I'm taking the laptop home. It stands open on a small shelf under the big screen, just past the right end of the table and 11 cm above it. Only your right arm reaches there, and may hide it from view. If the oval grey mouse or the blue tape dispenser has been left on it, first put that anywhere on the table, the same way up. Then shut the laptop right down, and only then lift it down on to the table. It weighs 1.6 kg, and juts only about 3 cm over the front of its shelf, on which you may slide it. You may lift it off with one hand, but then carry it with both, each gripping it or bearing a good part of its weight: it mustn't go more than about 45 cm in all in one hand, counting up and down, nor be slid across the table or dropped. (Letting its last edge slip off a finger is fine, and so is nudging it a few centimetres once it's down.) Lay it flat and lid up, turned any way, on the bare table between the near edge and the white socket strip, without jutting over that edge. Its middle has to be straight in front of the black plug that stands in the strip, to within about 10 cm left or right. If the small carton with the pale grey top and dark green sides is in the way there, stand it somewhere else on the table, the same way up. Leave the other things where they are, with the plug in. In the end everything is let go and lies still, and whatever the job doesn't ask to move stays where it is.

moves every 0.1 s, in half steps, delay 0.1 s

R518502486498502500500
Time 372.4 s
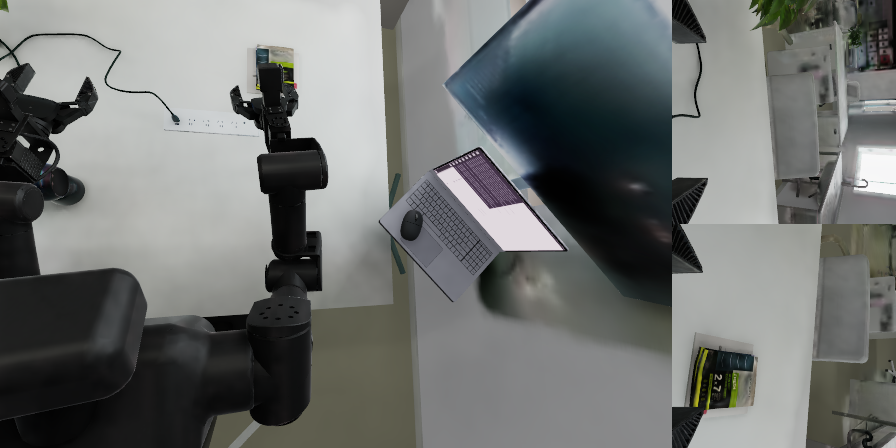C575 R496690359480557580597503523108e516682237 L389693355511527596599502488109e382687210

R534502472498504500500
R570506444496510499500
R593510421494512499500
R608512411492514497500e549508434
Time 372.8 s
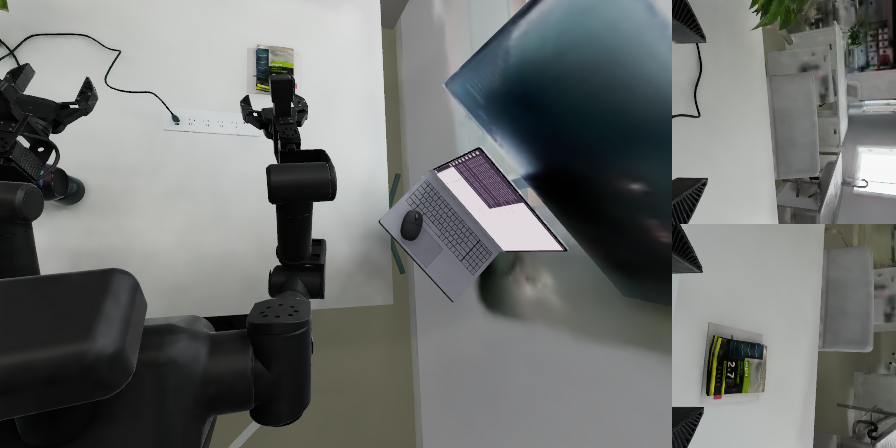C575 R505691351483558579598504519108e520683232 L389693355511527596599502488109e382687210

R611512409492514497500e562502425
R616510410492516497500
R621512409492516497500
R625512409491516495500
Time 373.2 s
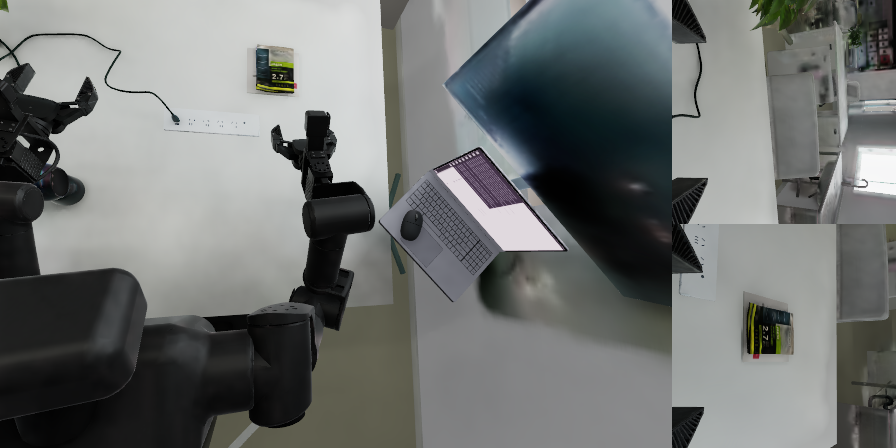C575 R524692333489562578599504510108e532683218 L389693355511527596599502488109e382687210

R619514408491516495500
R621512407492518497500
R613512406492516499500
R613512406492516497500e543456399
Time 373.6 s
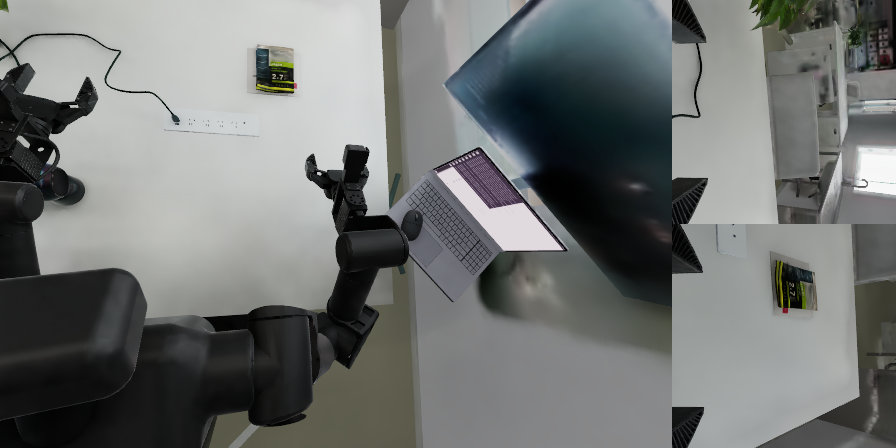C575 R547694315498566575600503500108e541679201 L389693355511527596599502488109e382687210

R613510408493514495500e544444395
R618516402489516494500
R613514404488516496500
R613512406490516497494e520432408
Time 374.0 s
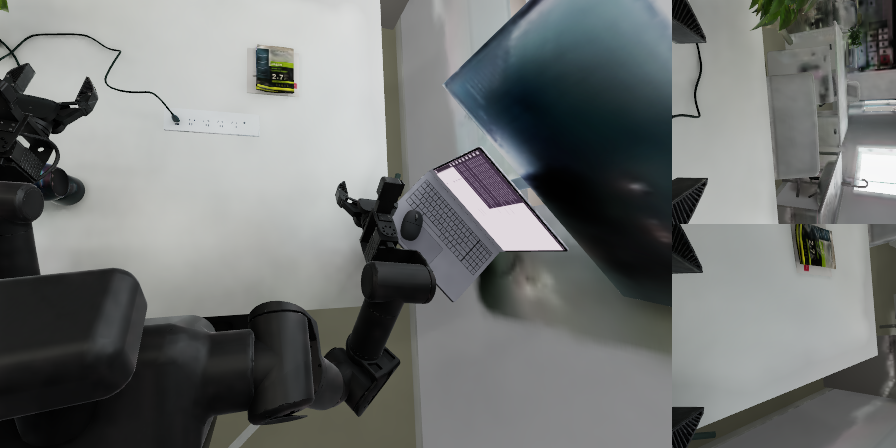C575 R568696298506570571600502490108e547669182 L389693355511527596599502488109e382687210

R613512404492514497494e518424410
R614516400490514499493
R612514400488516498500
R603510408490514497500
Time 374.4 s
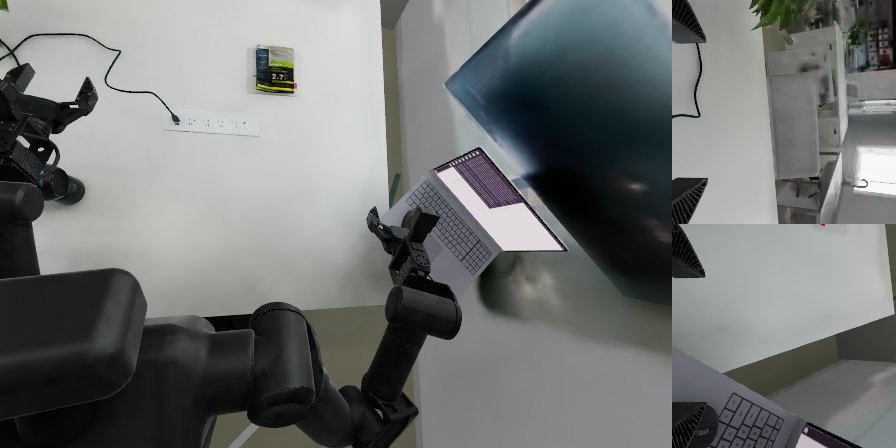C575 R590698280513573567598500481102e549657167 L389693355511527596599502488109e382687210

R596508416492514497500
R568510438494510499500
R544506459496506499500
R519502480
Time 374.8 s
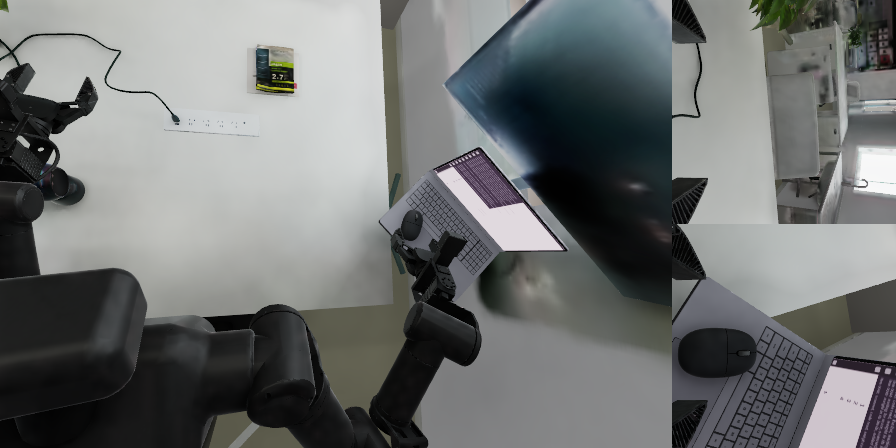C575 R606699266519576563596498474101e549650160 L389693355511527596599502488109e382687210

R509500493
hold
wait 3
R503510508
R506522517500502500500
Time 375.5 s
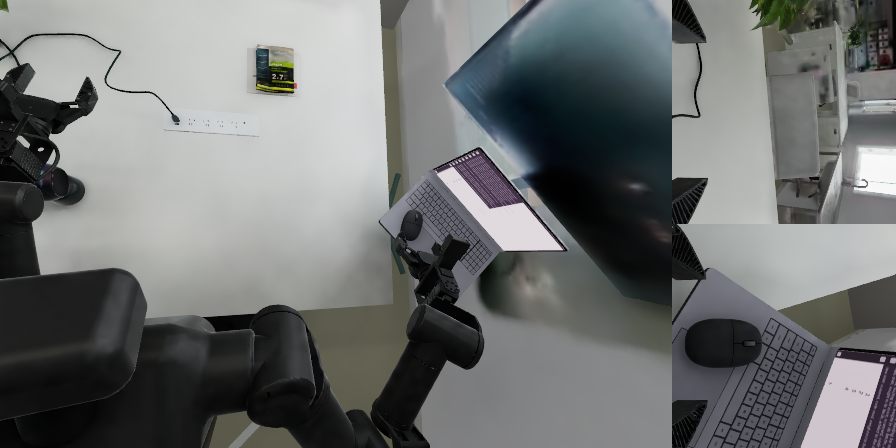C575 R608700265519576562596498473101e550650160 L389693355511527596599502488109e382687210

R510542534500506500500
R514556548502506500500
R508556545
R506552535
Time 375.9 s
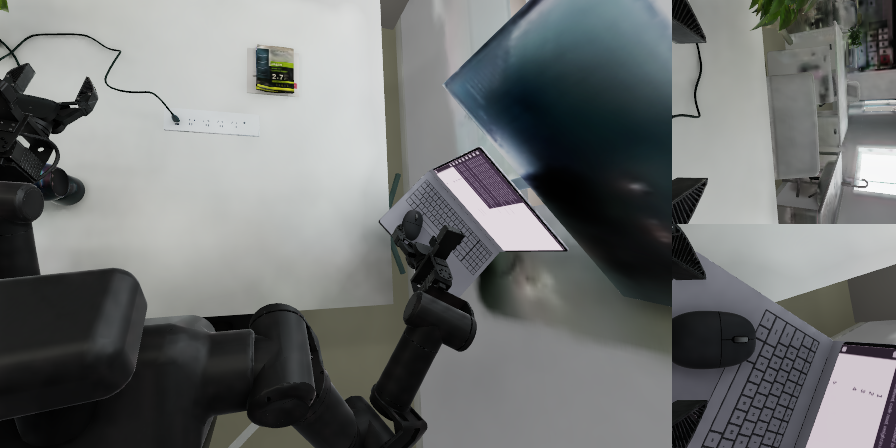C575 R611708271522576561595497470101e551654165 L389693355511527596599502488109e382687210

R505534523
R502522514
R503508508500500500460
R499502504500500500460
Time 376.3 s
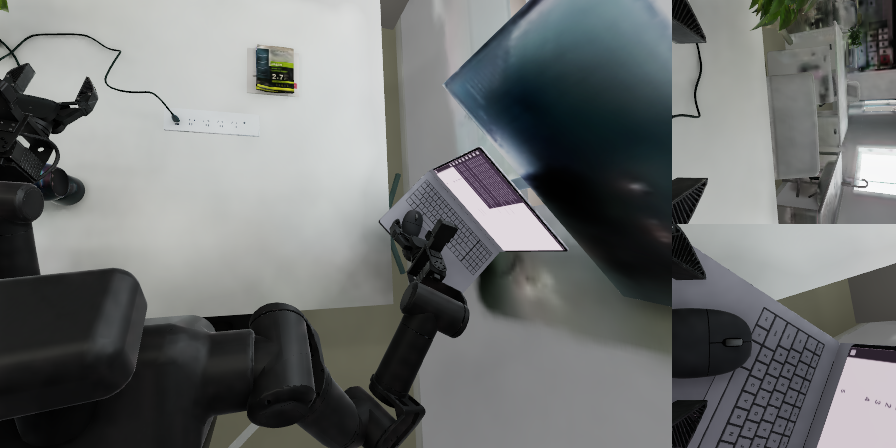C575 R612714275521576561595498470098e553656168 L389693355511527596599502488109e382687210

R500498502500502500460
R500500500500502500474
R500498500500500500488
R500498500500500500489
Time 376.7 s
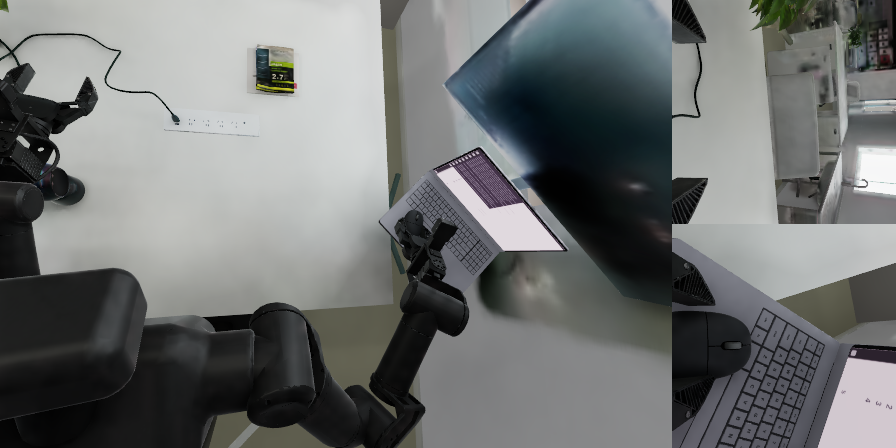C575 R612714275521576561595498470063e553656169 L389693355511527596599502488109e382687210

R493488493500500500489
R486476486500500500489
R481466477
R477460473
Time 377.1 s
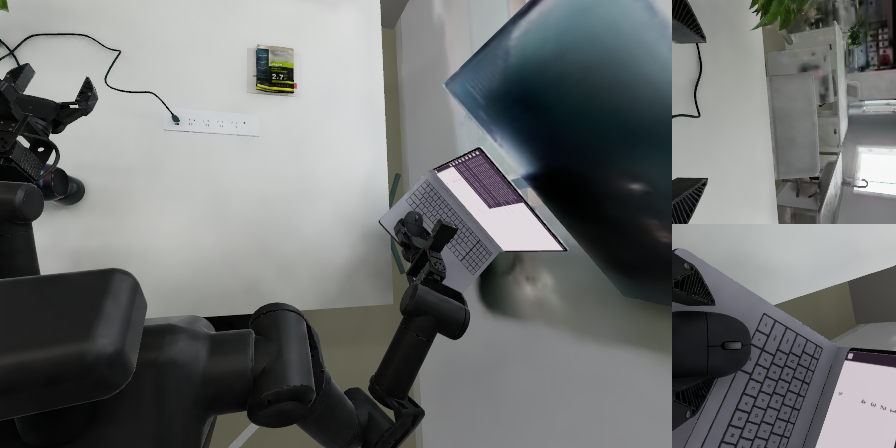C575 R610711274521576561595498470063e552656167 L389693355511527596599502488109e382687210

R488474482
R497490494
hold
hold
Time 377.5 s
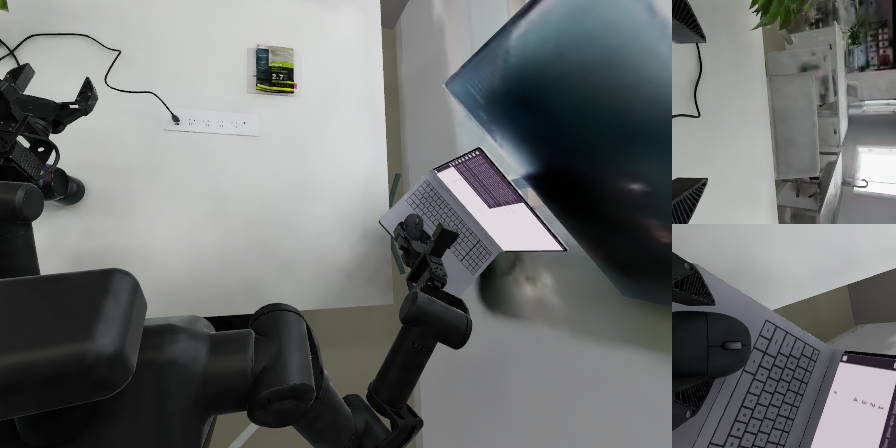C575 R607707271521576561595498470063e550655165 L389693355511527596599502488109e382687210

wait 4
R485498508
R469496518
R432490542500500502490
R404486558498500504490
R384486572498496504490
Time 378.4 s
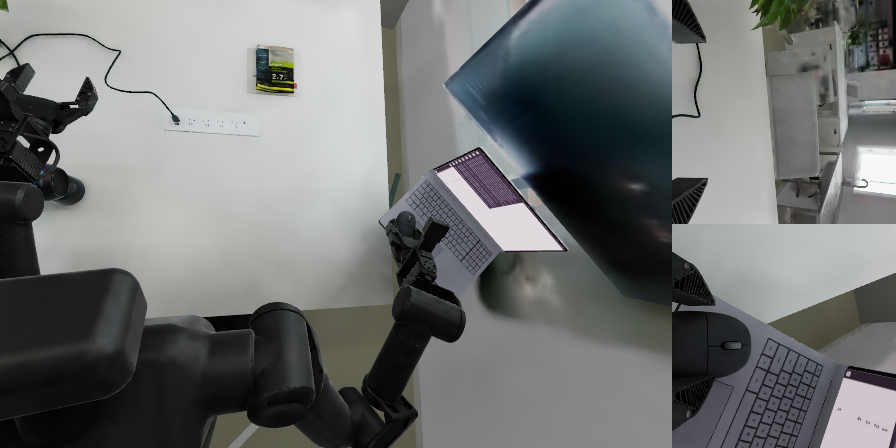C575 R598707274522578558595497468063e548660169 L389693355511527596599502488109e382687210

R380488571499496504490
R377512559499498506490e472552561
R385534544
R397572529497498506490
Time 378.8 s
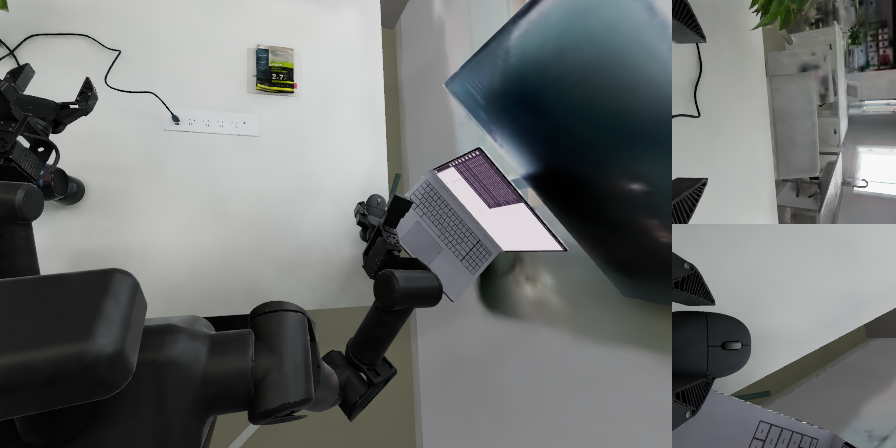C575 R576708285520580556595498469063e543672182 L389693355511527596599502488109e382687210

R404590526497498506490
R415604515e493486463
R422610510498496504490e502482466
R450600496494496501490
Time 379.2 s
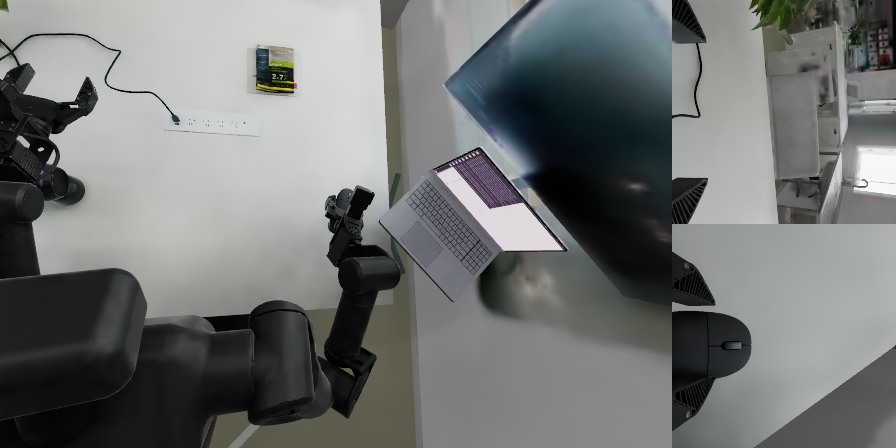C575 R559725290519580556595500468063e537674179 L389693355511527596599502488109e382687210

R462578497496496503490
R484560500
R492554499
R496538498e516490498
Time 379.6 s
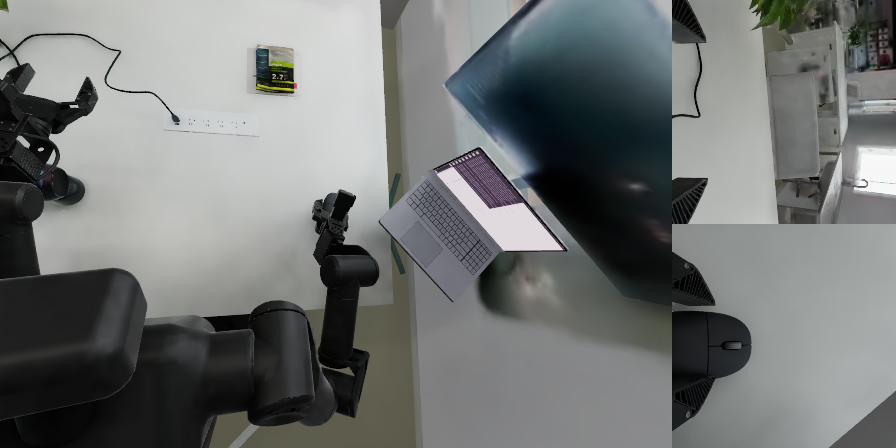C575 R554741290518582555595500469063e537673177 L389693355511527596599502488109e382687210

R496526498e518490500
R500514498498500500535
R500506498498500500535
R500500502500500500528
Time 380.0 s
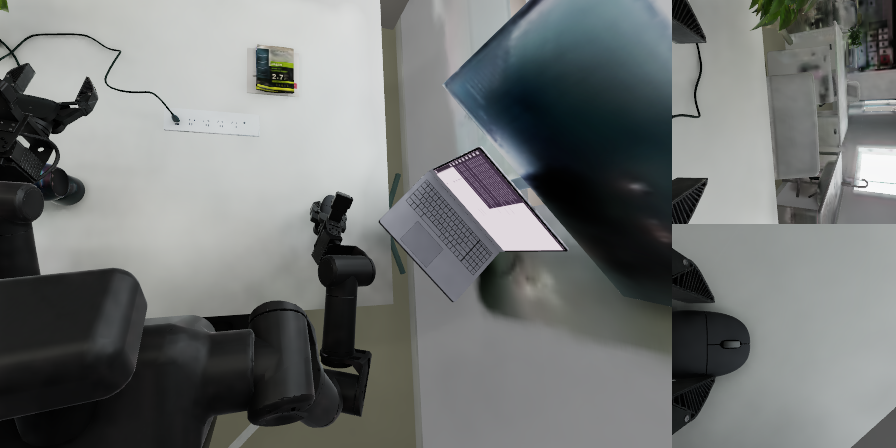C575 R553745290518582554595500469076e539672177 L389693355511527596599502488109e382687210

R500498502500500500512
R498484498e513490494
R497470494e513486490
R496444481
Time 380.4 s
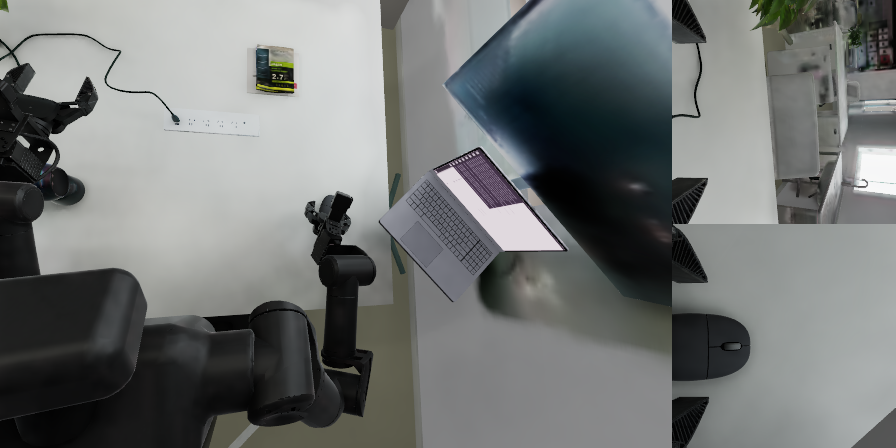C575 R553743289517582554595501469097e539672176 L389693355511527596599502488109e382687210

R494424471
R495422475
R499432478
R530440474498494482500e525468477
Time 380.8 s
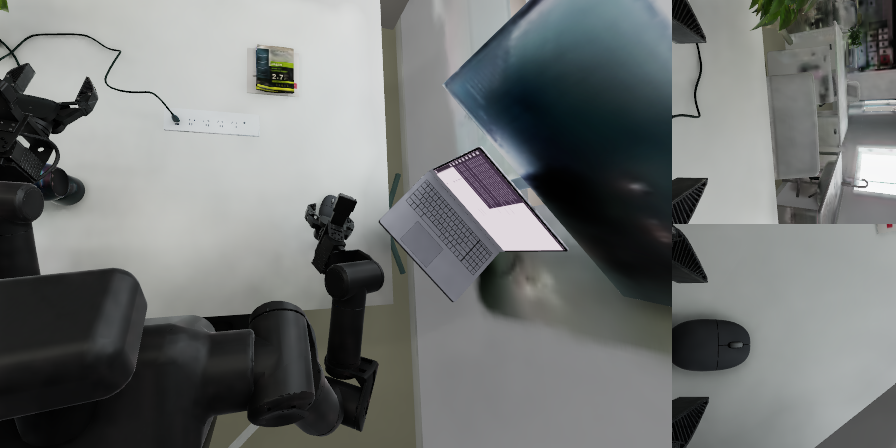C575 R551727284517582554595500470097e541667171 L389693355511527596599502488109e382687210

R563444468496486465500e546448470
R584438458494480453500
R591430453491480448500
R595428450491478446500
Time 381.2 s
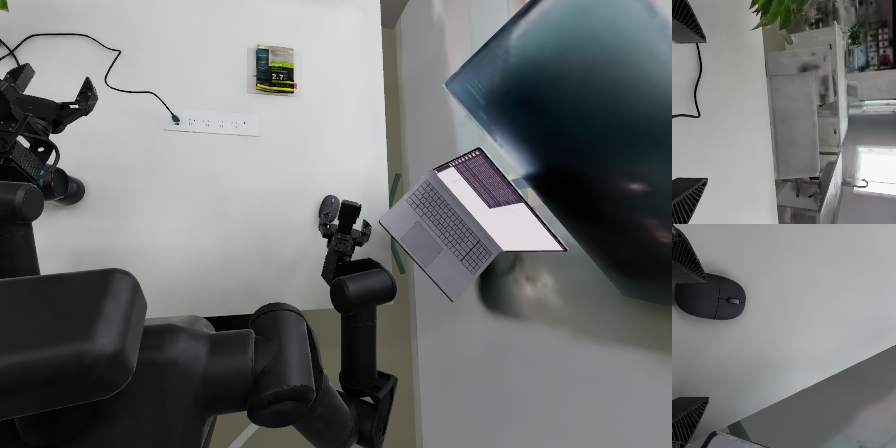C575 R564716278533577555594475479097e547658166 L389693355511527596599502488109e382687210

R595428450491478446500
R592432443487478448500
R592432445487478448500
R592432445487478446500
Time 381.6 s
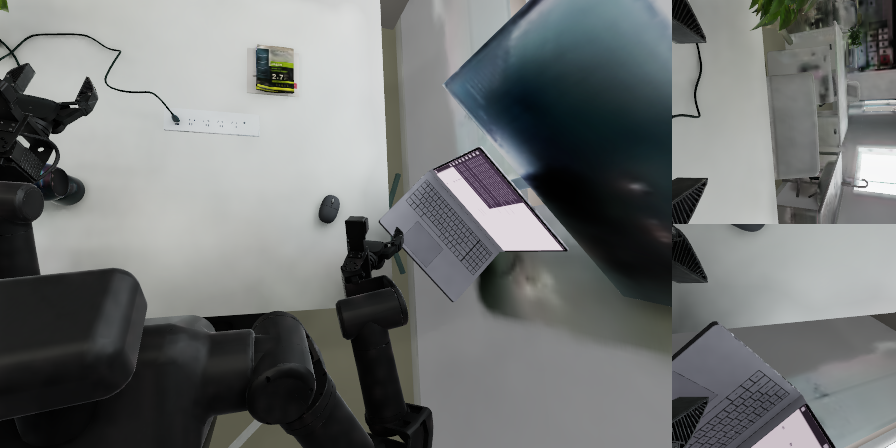C575 R585699270552563558580440494097e555635157 L389693355511527596599502488109e382687210

R590436443487478448500
R592438441487480448500
R599438438487482448500
R590442443488482452500
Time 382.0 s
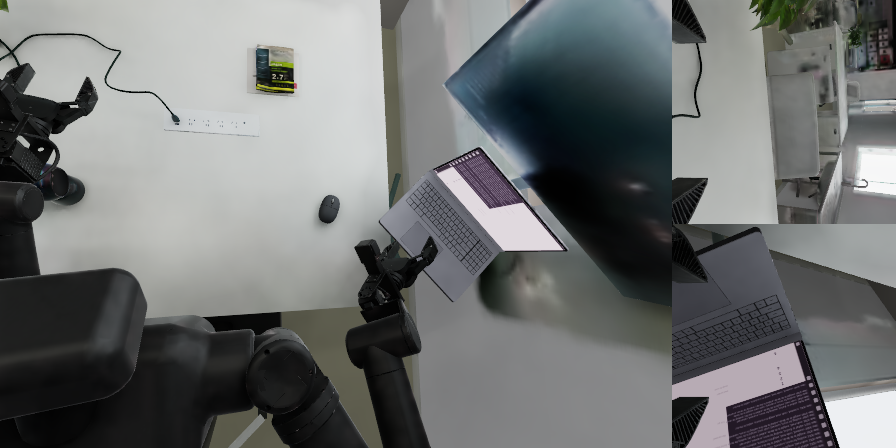C575 R603684261563543564550414509097e554610151 L389693355511527596599502488109e382687210

R584446446490484454500
R559464461492490469500e485468494
R540480473494496483500e489486494
R518490488497498492500
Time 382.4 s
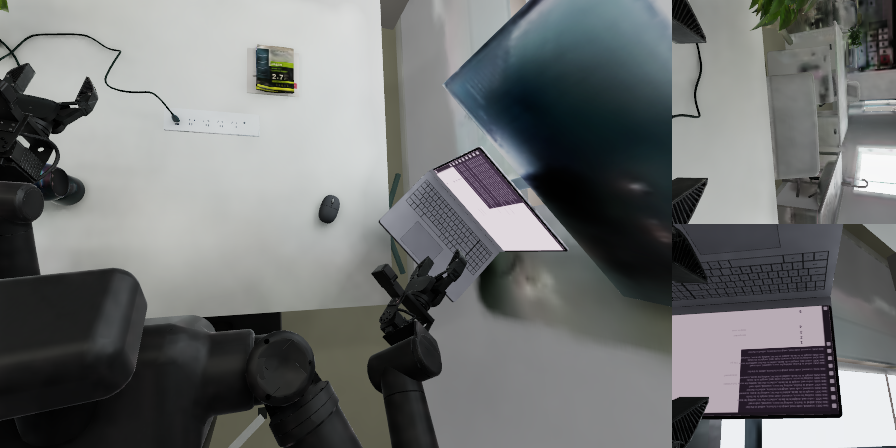C575 R618674253567529569524404517097e551599150 L389693355511527596599502488109e382687210

R507496495
hold
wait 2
R517494512
R535488527502500498500
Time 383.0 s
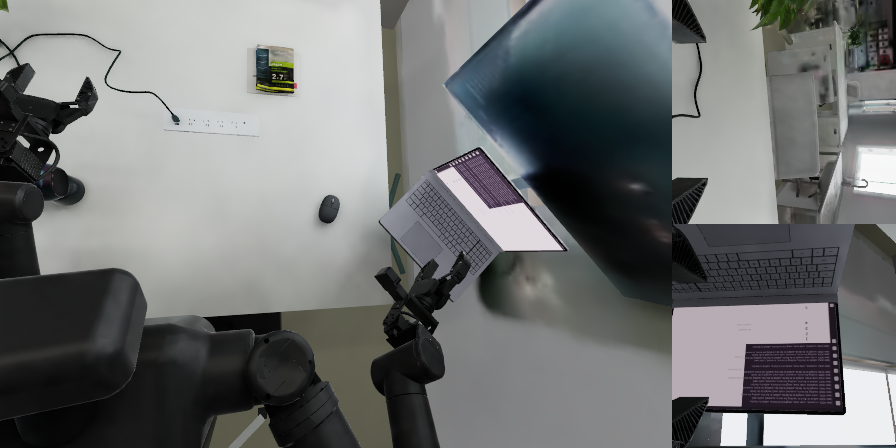C575 R620673252567528569521404519097e552598151 L389693355511527596599502488109e382687210

R567474557507500495500 L520502486497504496500e475496493
R591466578509500493500 L538506475493506491500e470494486
R603456590511498489500 L573512449486512482496
R604456588511498491500 L604516429479518473500
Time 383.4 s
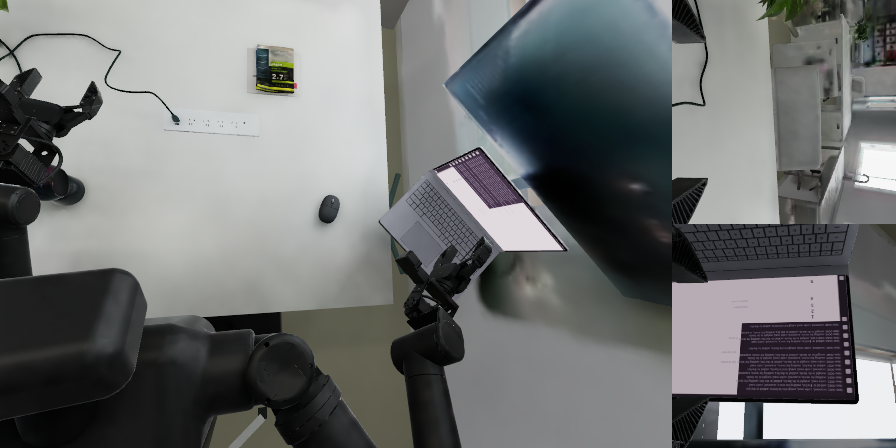C575 R634668263568523570517403515097e559604156 L394694351515530594599496485108e379687208

R598464585509500493500e551552557 L615512420480518471493e510502467
R592468583507500493500e548550563 L611510422480518471495e506500469
R577486575504500497500 L611516420477520473494
R564498567 L611514422480518471495
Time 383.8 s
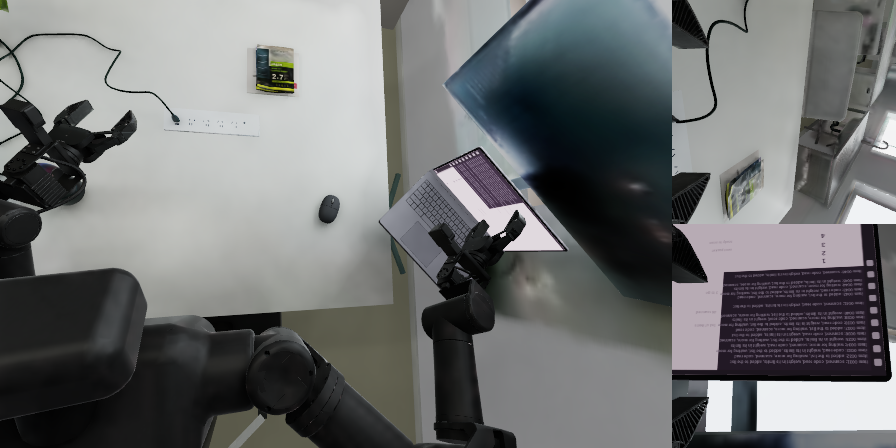C575 R653662279569516571513401511097e570613168 L418697335535539585593472475102e382687202

R557510562 L613512420480516469494e522500469
R555516560 L615516418478518471495e514498472
R535522539493498509500 L613520418477520473494
R516524520484498516500 L613516420478518471500
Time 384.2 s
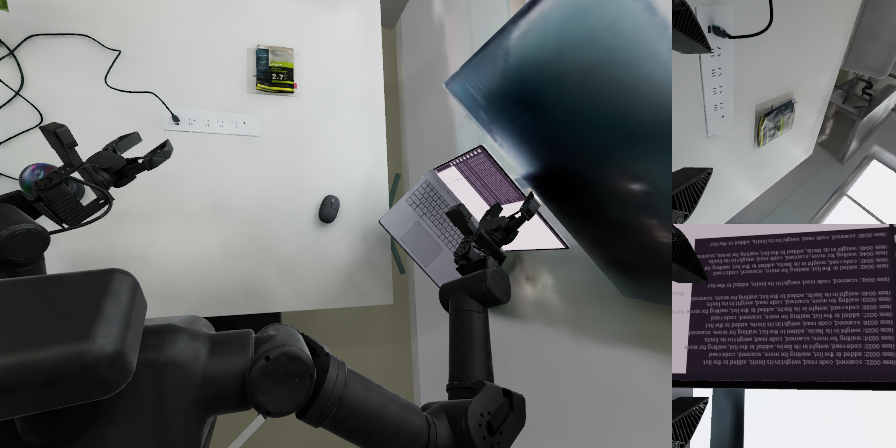C575 R664664291568518571514402511097e576616180 L441700319554542573581449470096e387688197

R493516493482500518500 L613514418478518469494e518496472
R475514477479500520500 L615516418478518469500e505496476
R461510457479500520500 L611524418477518473494
R452508447479500520500 L616520416476520471500
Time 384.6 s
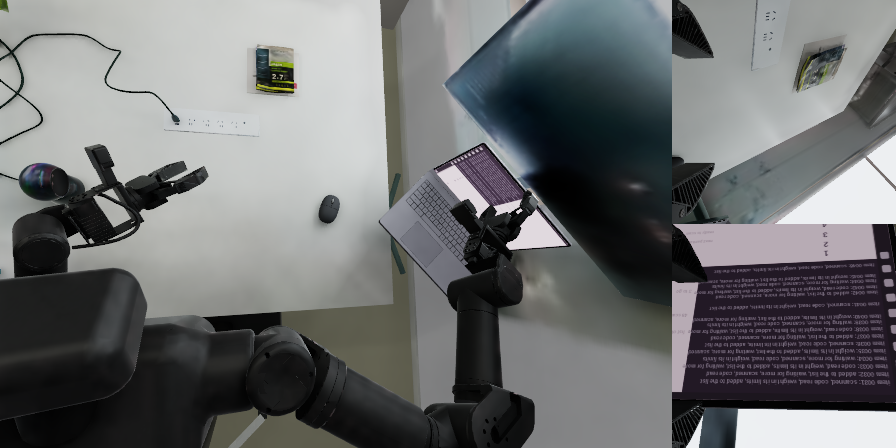C575 R662668290564536567526407525097e576613179 L464702303571538559563429470090e392687192

R438520433479500520500e466478439 L618514416476520469495e510498487
R429530424481500520500e460480434 L615516418478518471500e499498494
R420548415486500516500 L617522418477520473494
R417562411486500514500 L621518421476522469495
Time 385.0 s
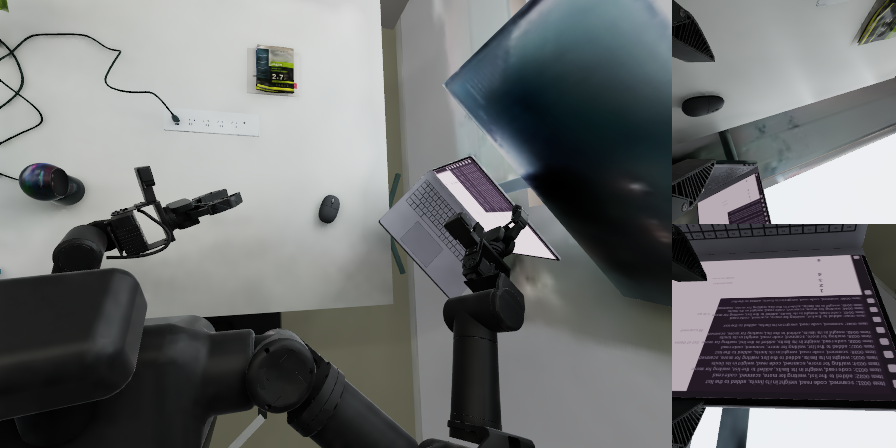C575 R650669277559550563536413535099e569608167 L487705287586529543542413475085e395687190

R417580411489500511500 L625514438474522466494
R419592411493502507500 L625514450472524466500e507512568
R422598417495502505500 L623512468474524468495e501512603
R427598424495502505500e462518463 L617518481476526471500
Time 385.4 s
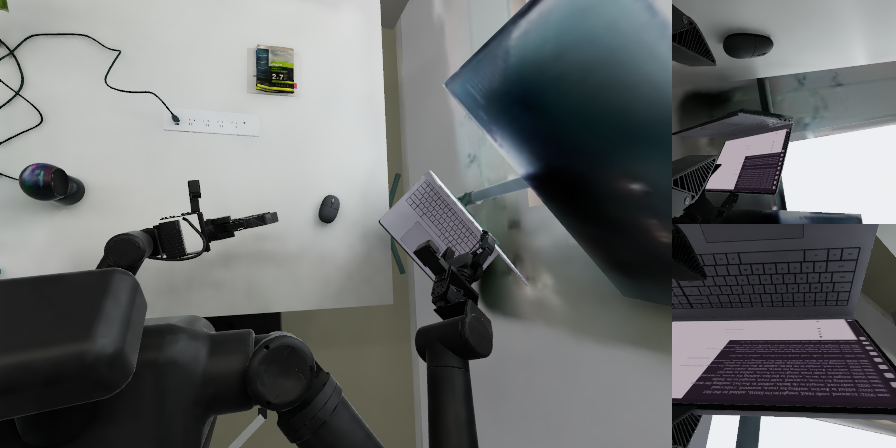C575 R635682262557555561539416538099e560606157 L513707275596512525515402489079e400688197

R436606433498500504495e473530472 L584514489482520480500
R443610444499502504495 L553512495489512489500
R453620456499502504493 L525506497497506496500
R462622465500500502495 L508506497
